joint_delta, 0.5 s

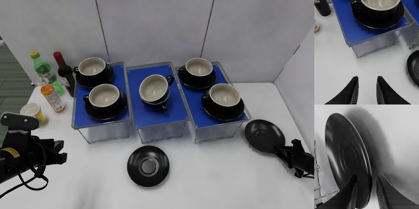R joints -50 118 -44 83 50 -63, 325 -448 30, 71 35 -61, -55 -26 -79, 22. L joints -1 46 -44 -9 50 13, 233 273 266, 65 -14 -75, -20 -98 1, 21. Camera 1 8 732, 61 0 -79, 0 -100 0

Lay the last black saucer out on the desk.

R506501500503487498478 L500500500500500500501
